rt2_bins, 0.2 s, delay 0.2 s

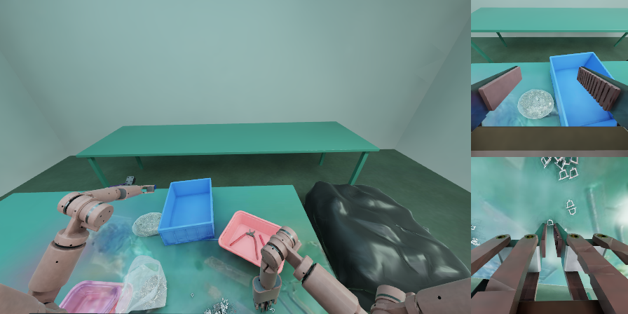R 260 -86 16, -3 -1 -100, 22 -98 1, 11. L 603 426 288, 82 0 -58, 0 -100 0, 81. Base. Camera 51 0 786, 85 2 -53, 1 -100 -2

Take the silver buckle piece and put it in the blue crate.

0 127 128 137 127 129 128 240 122 119 126 122 133 123 0 128 128 128
